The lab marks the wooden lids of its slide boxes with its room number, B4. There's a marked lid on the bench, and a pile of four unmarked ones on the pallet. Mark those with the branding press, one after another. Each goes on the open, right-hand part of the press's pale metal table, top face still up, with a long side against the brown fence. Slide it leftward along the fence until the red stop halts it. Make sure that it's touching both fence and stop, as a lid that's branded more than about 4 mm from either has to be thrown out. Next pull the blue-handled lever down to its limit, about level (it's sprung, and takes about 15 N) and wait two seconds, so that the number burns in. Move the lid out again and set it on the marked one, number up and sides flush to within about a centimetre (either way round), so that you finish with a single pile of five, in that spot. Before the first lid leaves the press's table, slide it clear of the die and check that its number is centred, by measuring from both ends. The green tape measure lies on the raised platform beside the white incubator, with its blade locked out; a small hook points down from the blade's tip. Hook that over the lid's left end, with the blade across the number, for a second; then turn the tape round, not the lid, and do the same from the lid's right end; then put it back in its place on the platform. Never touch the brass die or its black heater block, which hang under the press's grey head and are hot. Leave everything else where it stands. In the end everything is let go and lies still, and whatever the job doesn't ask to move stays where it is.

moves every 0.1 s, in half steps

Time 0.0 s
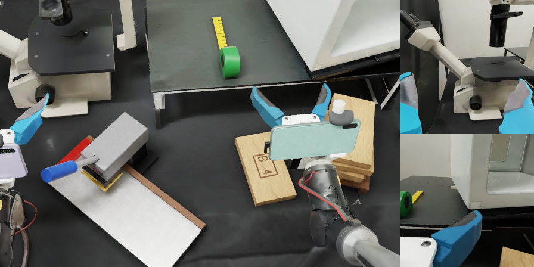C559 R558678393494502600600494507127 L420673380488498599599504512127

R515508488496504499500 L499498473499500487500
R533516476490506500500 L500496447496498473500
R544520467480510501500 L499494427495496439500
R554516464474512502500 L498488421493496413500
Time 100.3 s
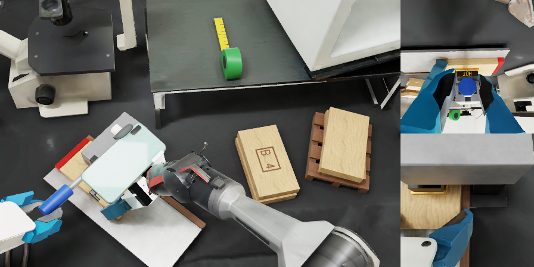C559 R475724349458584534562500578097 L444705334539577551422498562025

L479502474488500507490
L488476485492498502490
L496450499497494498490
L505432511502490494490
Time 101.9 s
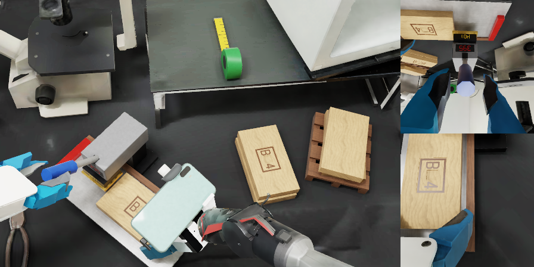C559 R499723328457583535563500578097 L450682343543568559419500558040

R610436466503508502490 L503494502
R616420504502524504490 L503494502
R622416534504538505490 L503496502
R623424561506552506490 L503494502
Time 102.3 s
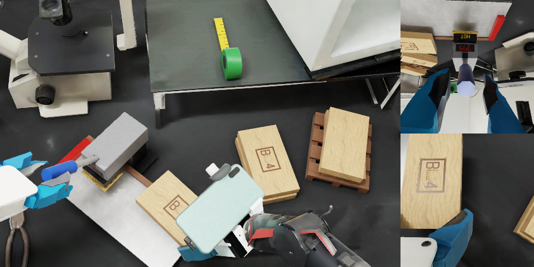C559 R519715327463584539573500568097 L450682343543568559419500558040

R624434574507558504490 L503494502
R619442588507560504490 L504496501
R618448597507562504490 L503496502
R613460601507556504490 L503496502
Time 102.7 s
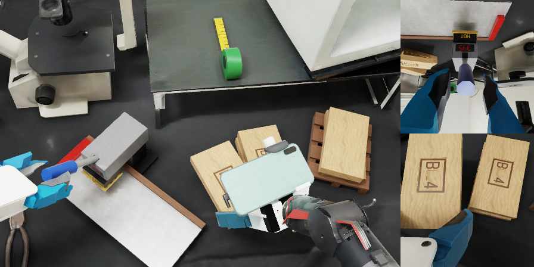C559 R539709340478584550591500540097 L450682343543568559419500558040

R610476601506550502490 L504496501
R591498586504532501490 L504496501
R572508575507520500490 L504494501
R547508559509508501490 L504496501
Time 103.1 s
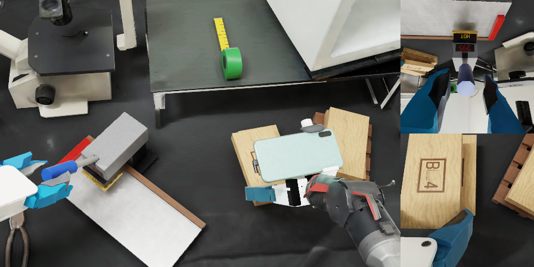C559 R555713351488585551597500523097 L450681343543568559419500558040

R525506546511504502490 L504496501
R514506533511502502490 L503494502
R509508526508502503490 L502496501
R508508520508502503490 L504496501
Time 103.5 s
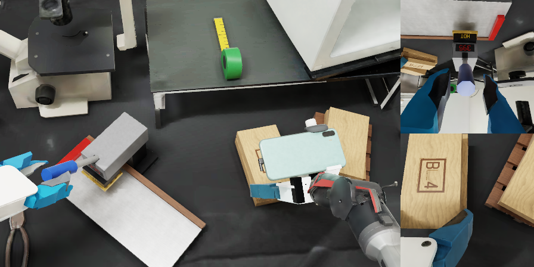C559 R557718354488584552597500523097 L450681343543568559419500558040

R508506517508502503490 L504496501
R509508516506502502490 L503496502
R511514512 L502496501
R509510508 L503496499
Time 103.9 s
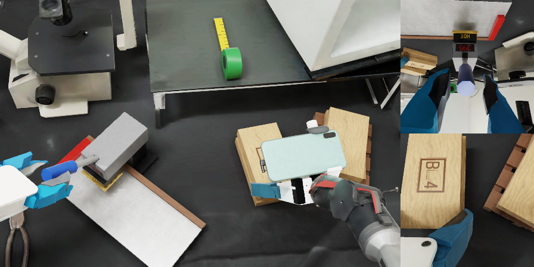C559 R558719356487583555597500523097 L450681343543568559419500558040

R508506506 L504496501
R506508502 L503496502
R506508502 L503496499
R506508502 L503496499
R506508502 L502496501
R506508502 L502496501
R506508502 L504496501
R506508502 L503496499
R506508502 L503496499
R506508502 L503496499
R506508502 L503496499
R506508502 L502496501
R506508502 L502496501
R506508502 L502496501
R506508502
R506508502
R506508502
R506508502
R506508502
R506508502
R506508502
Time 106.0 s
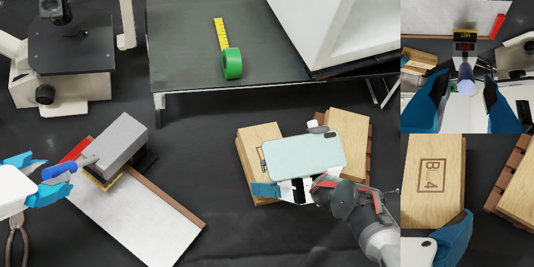C559 R558719356487582555597500523097 L450681343543568559419500558040

R506508502
R506508502500502500528
R506508502500502500528
R506508499499502502519
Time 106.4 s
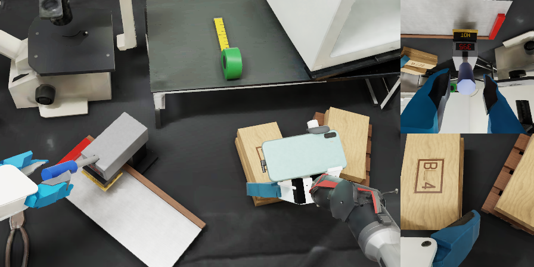C559 R558720357488582556597499522122 L450681343543568559419500558040

R502504497
R501502496
R499502494
R499502494
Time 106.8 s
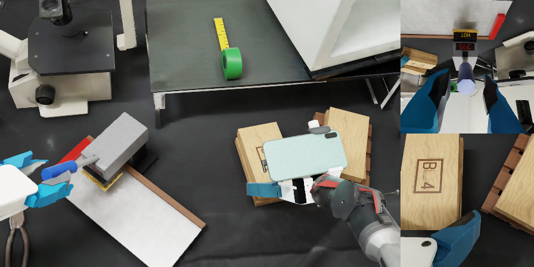C559 R559720357488582556597499522123 L450681343543568559419500558040

R498480492
R498456489
R519434479499508502500
R543420471500518500500
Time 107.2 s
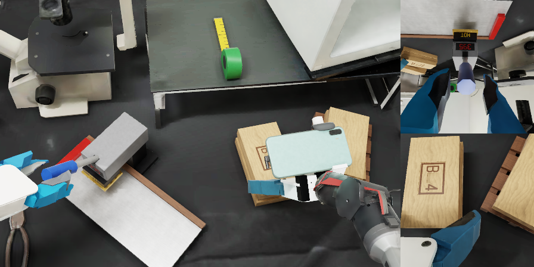C559 R560714355488582556598500520123 L450681343543568559419500558040

R589432486500538500500
R625450505502556501500
R641470523503564499500
R643480532504564501500
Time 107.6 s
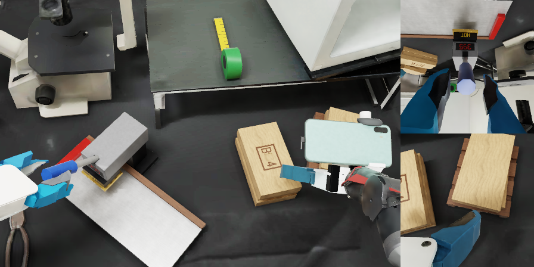C559 R578707357505581558600500491123 L450681343543568559419500558040

R617490531503550499500
R595498528503534499500
R555498515502518501500
R529496507502508501500
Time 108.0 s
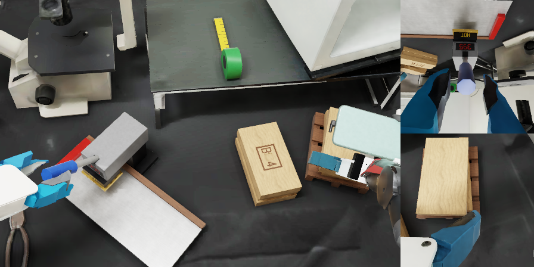C559 R592707361516581556596500472123 L450681343543568559419500558040

R509494504
R505492503
R502492504
R503492502
R503492502
R502492504
R502494504
R501494503
R502494501
R502492501
R502492501
R502494501
R502494501
R502494501
R502494501
R502494501
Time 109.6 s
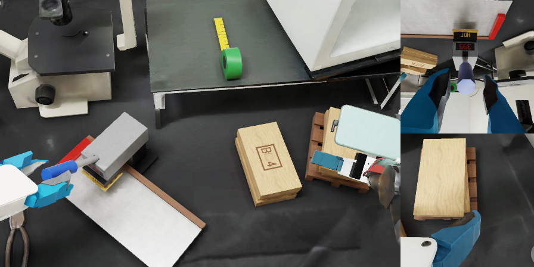C559 R593707361517581557596500472123 L450681343543568559419500558040

R502494501
R502494501
R500496500
hold
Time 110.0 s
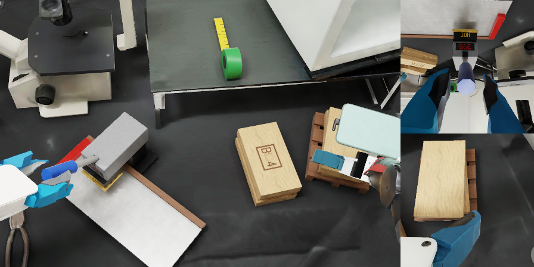C559 R593707361517580557596500472123 L450681343543568559419500558040

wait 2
R501512506
R504526515
R506540523498500499495
R506548526496500499495
R506552523496500499495
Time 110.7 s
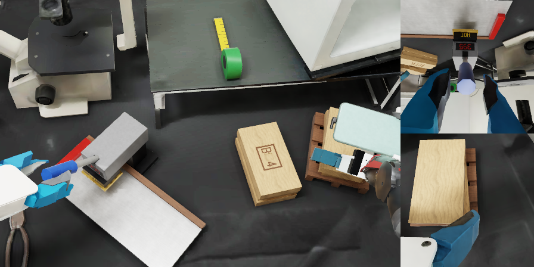C559 R594712365517581556596500471118 L450681343543568559419500558040

R507550522
R506532516
R503518507
R501510498
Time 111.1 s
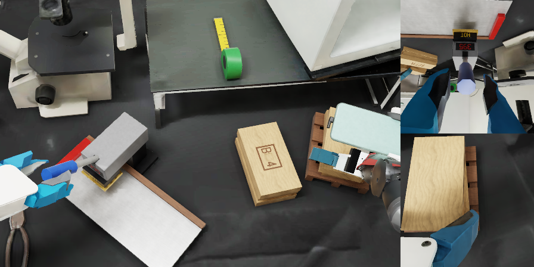C559 R595716368516581556596500471116 L450681343543568559419500558040

R499510497
R501510496497498498460
R501510496498498499460
R501510496498498499474
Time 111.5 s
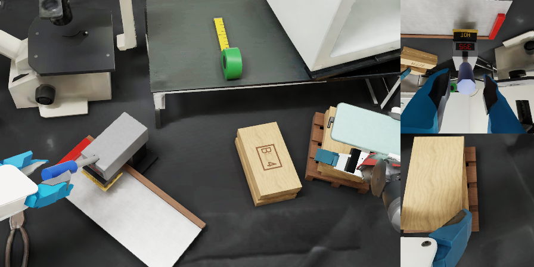C559 R595716368517581556596500471093 L450681343543568559419500558040

R498510496498498499482
R499510494497498498482
R501510496498498499482
R494496491
R490482486
R482466476
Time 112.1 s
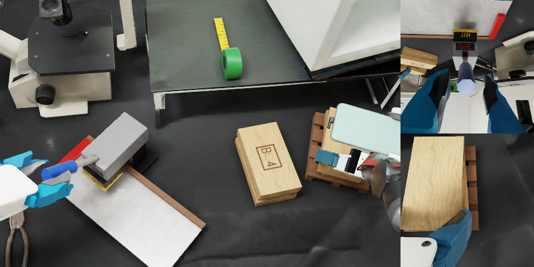C559 R594716366516582555596500471093 L450681343543568559419500558040

R475452469500500500490
R454440461503496499490
R438430460506494499490
R413432453508482498490
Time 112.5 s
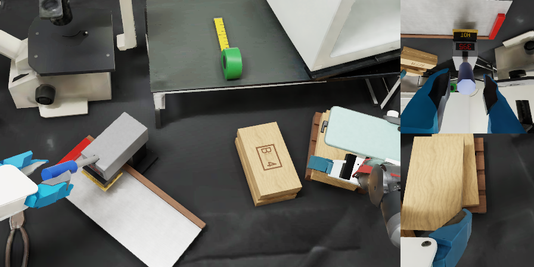C559 R586709359514583554596501473093 L450681343543568559419500558040

R398442443507472497490
R386456440507458497490
R382466439504450498490
R378476441504440498490
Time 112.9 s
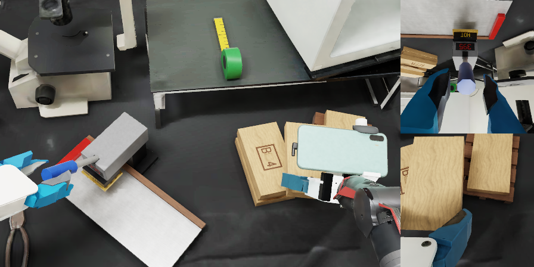C559 R569703348502583556600500496093 L450681343543568559419500558040

R371480441506434499490
R367488444507430500490
R366492445507430500490
R366498448506430502490
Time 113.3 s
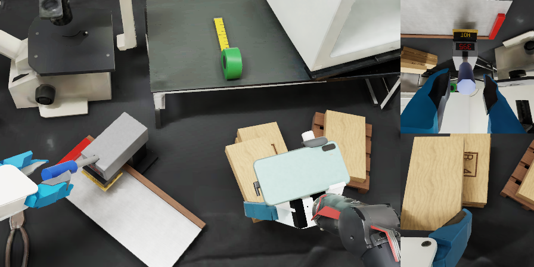C559 R548704338481583552594500535093 L450681343543568559419500558040

R368502449506432502490
R367508451506436502490
R367516454506440502490
R366528462505452503490
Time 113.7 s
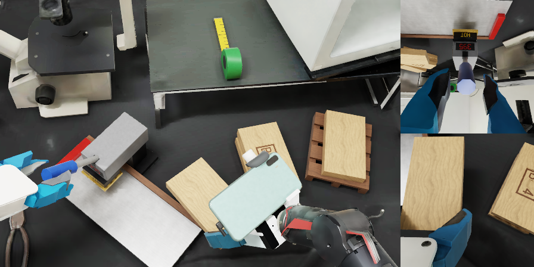C559 R527707328463583542574500567093 L450681343543568559419500558040

R369534469505460503490
R380542481506474506490
R392546492506486506490
R416544506504498508490
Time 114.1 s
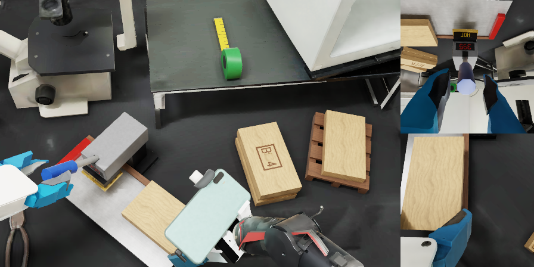C559 R509716323456583534562500579093 L450681343543568559419500558040

R438540516506502506490
R458532522507502504490
R469526525507502504490
R480514518
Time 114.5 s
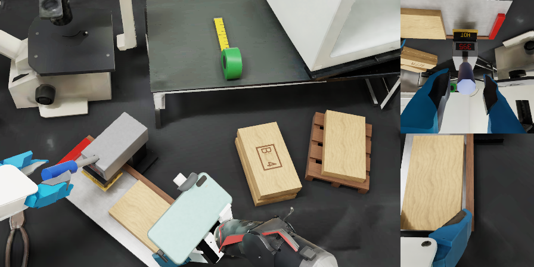C559 R502722326455582536563500577093 L450681343543568559419500558040

R490508508
R500510510
R505510518500500500490
R509512523500502500490
